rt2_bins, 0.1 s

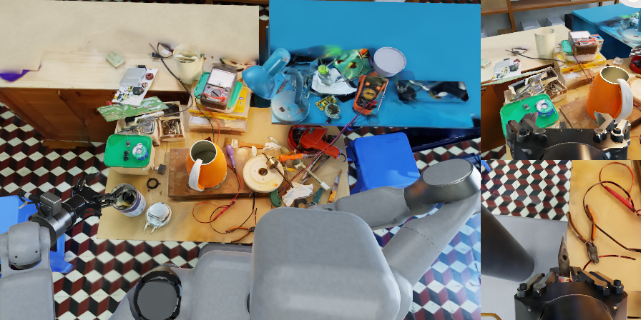R 187 -45 59, -11 43 -90, 99 16 -4, 18. L 295 453 325, 75 -30 -60, -37 -93 0, 88. Camera 16 59 1258, 37 1 -93, 8 -100 2

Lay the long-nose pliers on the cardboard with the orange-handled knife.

0 132 123 141 136 137 112 255 128 128 128 128 128 128 0
